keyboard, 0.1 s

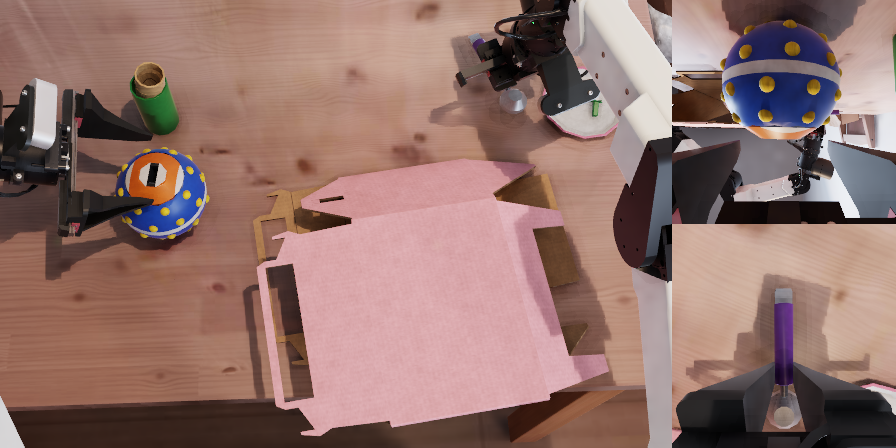R 210 851 566, -12 96 25, 91 1 41, 16. L -210 775 390, 91 41 9, -11 2 99, 78. Camera 885, 0 92 39, 100 0 0

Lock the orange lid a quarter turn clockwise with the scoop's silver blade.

R> r1 x16 L> f1 l1
